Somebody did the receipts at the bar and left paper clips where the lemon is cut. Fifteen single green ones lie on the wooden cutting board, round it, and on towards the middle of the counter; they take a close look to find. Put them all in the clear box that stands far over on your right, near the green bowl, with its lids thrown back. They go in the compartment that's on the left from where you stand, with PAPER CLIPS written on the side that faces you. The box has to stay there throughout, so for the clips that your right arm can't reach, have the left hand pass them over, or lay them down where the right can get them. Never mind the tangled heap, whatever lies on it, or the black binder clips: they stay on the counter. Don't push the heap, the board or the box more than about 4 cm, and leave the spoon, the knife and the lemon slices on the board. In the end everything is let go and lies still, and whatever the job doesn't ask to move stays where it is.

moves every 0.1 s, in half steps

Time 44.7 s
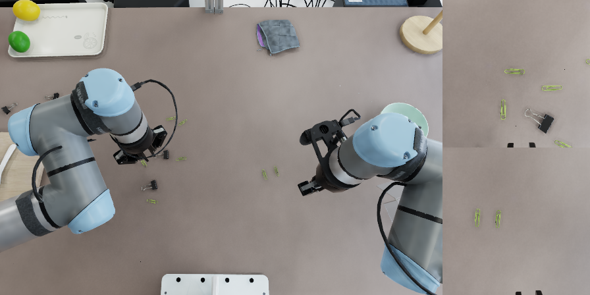C570 R555673286500600500593500537018 L451677307500600500580500560018

R275514537500488498500 L273496521500464500500
R275512535500488498500 L273496523500464500500
R275512535500488498500 L273496523500464500500
R275512535500488500500 L273496523500464500500
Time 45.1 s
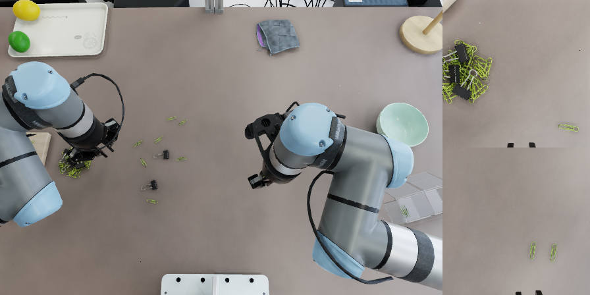C570 R528674291500600500591500542018 L423677310500600500570500571018

R273512537500488500500 L271496523500464500500
R273514537500488500500 L271496521500464500500
R273514537500488500500 L271496521502466500500
R275514537500488500500 L271496521502466500500
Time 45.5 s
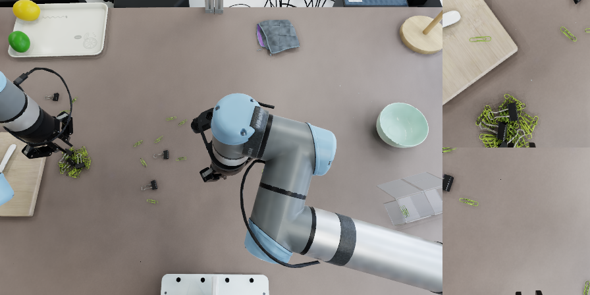C570 R501676296500600500589500546018 L396677313500600500559500581018

R273512535500488500500 L271498521500468500500
R273512535500488500500 L271498521500468500500
R277516535500488500500 L273504521500470498500
R281520535500490500500 L277508521500470498500
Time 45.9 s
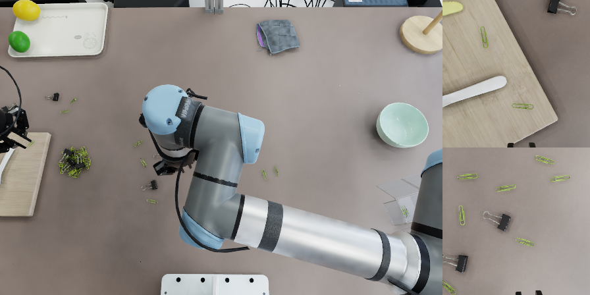C570 R474678300500600500586500551018 L368677316500600500548500588018

R307530530500490500500 L301518518500474498500
R331538525498490500500 L325528517500474500500
R379542517498492500500 L370534511500478500500
R416542511500492500500 L410538508500480500500
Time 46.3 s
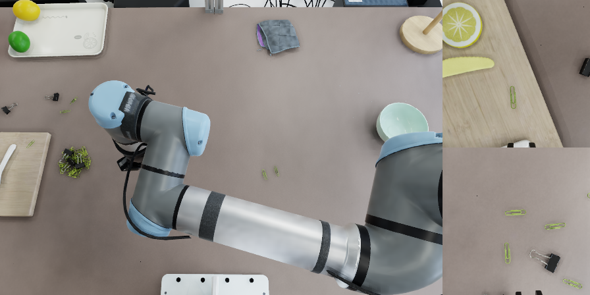C570 R455681304500600500585500553018 L348679318500600500539500592018

R450532504 L446530504500484500500
R472522501 L472520503500490500500
R486514501 L486512503500494500500
R492508498 L494506502
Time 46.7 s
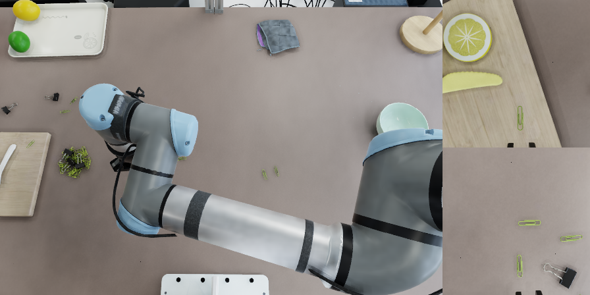C570 R449685305500600500583500555018 L342682318500600500534500594018

R496504498 L498504502
R496502498
hold
hold
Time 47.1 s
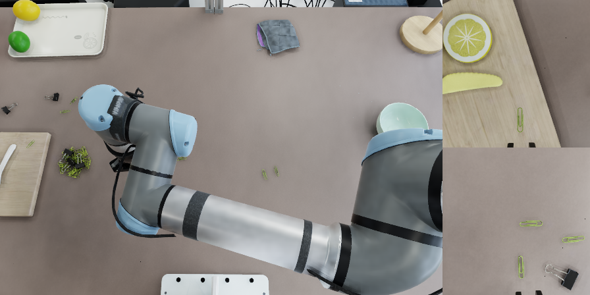C570 R449685304500600500583500556018 L342683318500600500533500594018

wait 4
R496514506 L492510500
R490526510 L482522503
R483542517 L474534505
R479550519 L470542507
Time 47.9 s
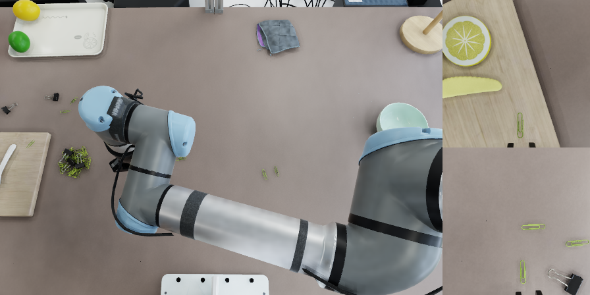C570 R448688305500600500583500556018 L340685319500600500533500594018

R481550517 L474542507
R486544513 L480540505
R492534508 L488530502
R496526504 L494524502
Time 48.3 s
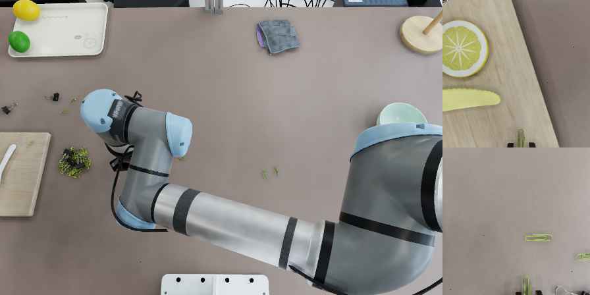C570 R446693307500600500583500556018 L338689320500600500533500594018

R498518502 L498516500
R498512502 L498510500
R498506500 L500506500
L500504500
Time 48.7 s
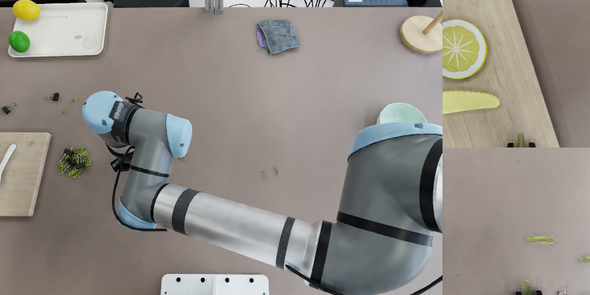C570 R445695307500600500583500556018 L337690320500600500533500594018

hold
hold
hold
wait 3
R502500500498500500489 L500500500500502500489
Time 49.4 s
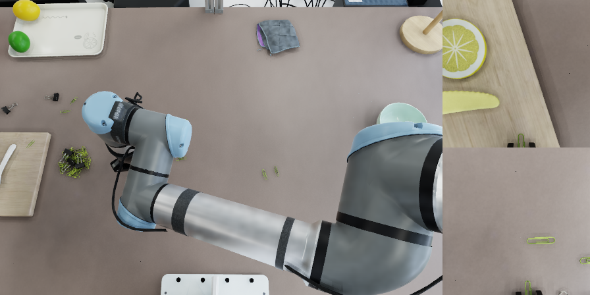C570 R445695307500600500583500556018 L337691320500600500533500594018

R502500500498500500489 L500500500500502500489
R502500500500500500489 L500500500500502500489
hold
R502484504 L500482500500500500495
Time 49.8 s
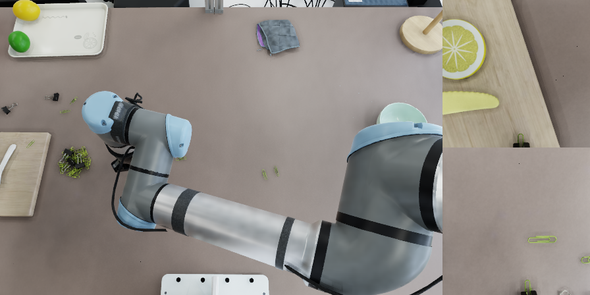C570 R445695307500600500583500556007 L337691320500600500534500594007

R502466504 L500464500
R520430499 L518436489500504500500
R540400496500502500500 L535412477500506500500
R592396486500504500500 L580416449500512500500
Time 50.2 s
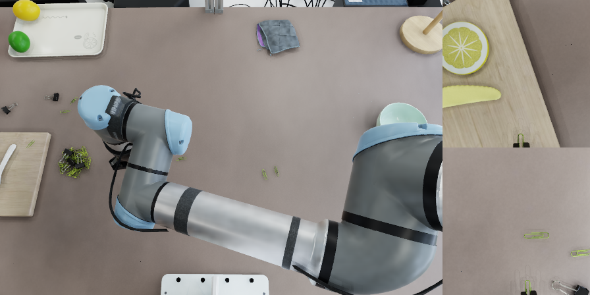C570 R446690307500600500583500556007 L338686319500600500535500594007

R637400474500506500500 L621426423500516500500
R679424467500508500500 L656450402500520500500
R707444460500510500500 L680470387500524500500
R722462457500512500500 L693484384500526500500
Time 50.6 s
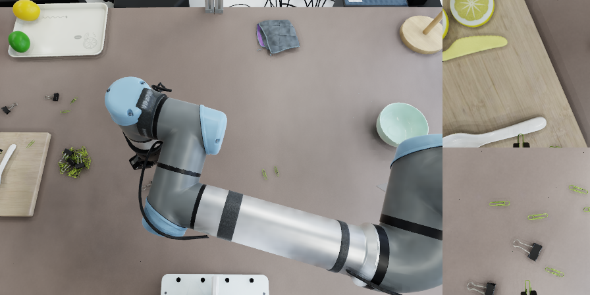C570 R465678303500600500585500553007 L356678308500600500543500590007

R730472455500512500500 L701492384500528500500
R734478454500512500500 L708498391500530500500
R736482454500512500500 L714500399500532500500
R736482452500512500500 L721500415500534500500
